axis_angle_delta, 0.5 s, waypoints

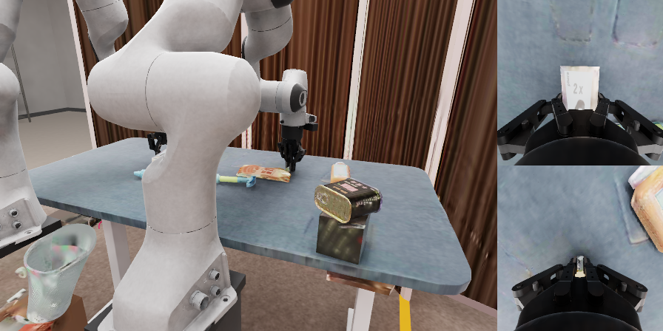R 651 -244 25, 0 0 -100, -53 -85 0, 12. L 512 191 41, -1 0 -100, 23 -97 0, 60. Camera -355 -527 393, 86 38 -33, 41 -91 0

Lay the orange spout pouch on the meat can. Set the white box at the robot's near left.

right position: -0.1 0.0 -0.1; rotation: -0.22 -0.05 -0.97 0.4; gripper: 0.0
left position: -0.4 0.1 -0.1; rotation: 0.27 0.95 0.17 0.7; gripper: 2.0
